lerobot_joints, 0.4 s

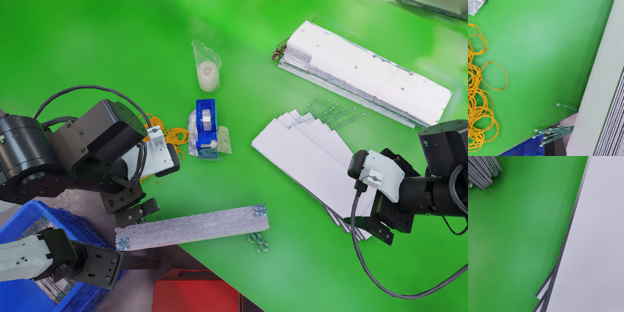R joints 37 86 75 -56 -22 -38, 237 -145 187, 7 52 -85, 98 -17 -2, 98. L joints -42 69 69 -74 3 9, 170 237 195, 17 -23 -96, -78 -62 1, 98. Camera 69 47 734, 33 8 -94, 23 -97 0
{"right_j1.pos": 37.0, "right_j2.pos": 85.6, "right_j3.pos": 75.3, "right_j4.pos": -56.4, "right_j5.pos": -21.8, "right_j6.pos": -38.1, "right_grip.pos": 100, "left_j1.pos": -41.6, "left_j2.pos": 68.5, "left_j3.pos": 69.0, "left_j4.pos": -74.1, "left_j5.pos": 3.2, "left_j6.pos": 9.3, "left_grip.pos": 100}

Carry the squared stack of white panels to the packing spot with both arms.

{"right_j1.pos": 43.6, "right_j2.pos": 94.5, "right_j3.pos": 80.3, "right_j4.pos": -53.0, "right_j5.pos": -27.1, "right_j6.pos": -46.3, "right_grip.pos": 100, "left_j1.pos": -50.9, "left_j2.pos": 71.6, "left_j3.pos": 66.7, "left_j4.pos": -70.1, "left_j5.pos": 2.3, "left_j6.pos": 7.7, "left_grip.pos": 100}
